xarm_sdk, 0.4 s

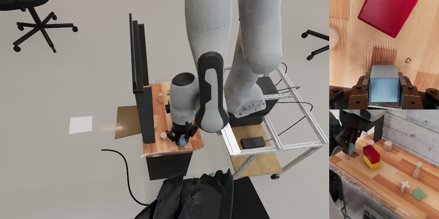R 265 160 29, -3 16 -99, -99 -15 1, 27. Camera 396 537 819, -8 -57 -82, -99 14 1
arm.set_servo_cartesian([264.8, 160.1, 28.9, 179.5, 9.6, -81.7])
arm.set_gripper_position(267)

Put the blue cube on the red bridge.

arm.set_servo_cartesian([258.7, 144.6, 81.9, 179.8, 8.9, -66.8])
arm.set_gripper_position(2)
